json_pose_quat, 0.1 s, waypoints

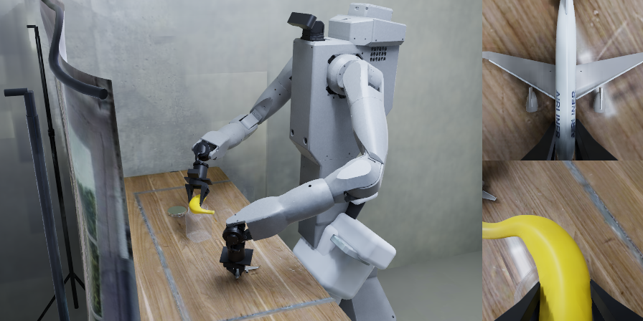R 601 60 152, 33 56 -76, 87 -50 0, 39. L 541 378 20, -17 -30 -94, -86 51 -1, 15. Camera 1013 1698 936, -32 -88 -34, -94 34 0
{"right": {"position": [0.601, 0.060, 0.152], "rotation": [0.173, -0.812, -0.469, -0.301], "gripper": 0.039}, "left": {"position": [0.541, 0.378, 0.020], "rotation": [0.148, 0.489, -0.855, 0.090], "gripper": 0.015}}

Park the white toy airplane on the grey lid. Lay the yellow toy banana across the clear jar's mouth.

{"right": {"position": [0.601, 0.058, 0.150], "rotation": [0.168, -0.810, -0.474, -0.300], "gripper": 0.024}, "left": {"position": [0.541, 0.379, 0.020], "rotation": [0.149, 0.491, -0.853, 0.092], "gripper": 0.004}}
